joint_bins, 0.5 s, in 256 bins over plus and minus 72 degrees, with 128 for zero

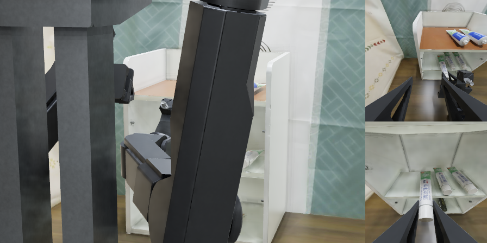R joints -1 -10 37 -86 9 -38 22, 431 25 204, 95 1 -31, 0 -100 -2, 27. L joints -10 5 -21 132 -18 13 -60, 346 119 342, 91 1 -42, 1 -100 0, 59. Camera -768 -379 532, 93 30 -20, 31 -95 0

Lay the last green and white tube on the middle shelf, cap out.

123 129 129 131 123 126 130 0 128 128 128 128 128 128 128 154
